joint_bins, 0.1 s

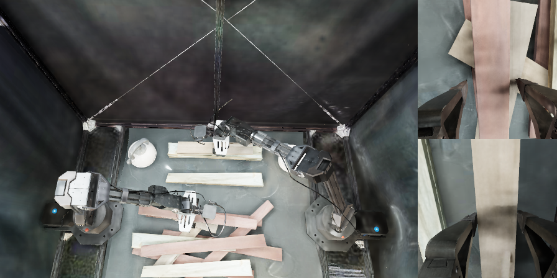R joints -36 35 -19 9 64 -39, 297 -4 79, -1 25 -97, 100 0 -1, 49. L joints 3 11 30 -2 37 11, 15 77 44, -3 -25 -97, -99 11 0, 62. Camera -190 11 1251, 41 1 -91, 3 -100 0

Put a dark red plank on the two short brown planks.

128 128 128 128 127 128 163 128 129 128 128 127 128 239
